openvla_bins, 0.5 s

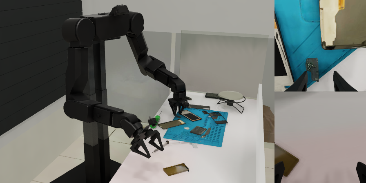R 72 248 1284, 63 69 -35, -59 13 -80, 99. L 241 131 1875, 0 94 33, -91 14 -39, 35. Base. Camera 797, 0 -94 -34

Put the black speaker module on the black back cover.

128 128 128 128 128 128 252 131 128 130 129 128 127 92 128 128 128
